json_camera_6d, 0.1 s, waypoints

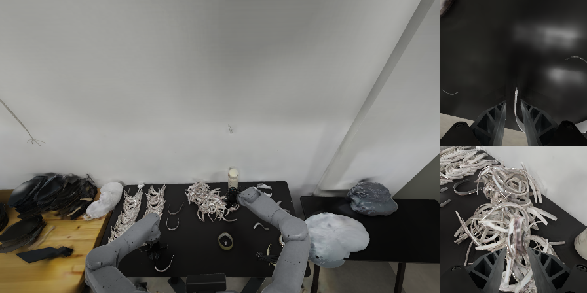R 31 329 1283, -57 21 80, 58 -58 57, 23. L -367 637 1153, -7 93 36, 98 -1 21, 17. Camera 1277, -2 -71 -71
{"right": {"position": [0.031, 0.329, 1.283], "rotation": [-0.582, -0.788, -0.200, 0.585, -0.577, 0.570], "gripper": 0.023}, "left": {"position": [-0.367, 0.637, 1.153], "rotation": [-0.196, -0.364, 0.910, 0.978, -0.010, 0.207], "gripper": 0.017}}

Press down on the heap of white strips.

{"right": {"position": [0.031, 0.328, 1.283], "rotation": [-0.584, -0.786, -0.202, 0.583, -0.580, 0.570], "gripper": 0.024}, "left": {"position": [-0.368, 0.638, 1.153], "rotation": [-0.196, -0.361, 0.912, 0.978, -0.005, 0.209], "gripper": 0.018}}
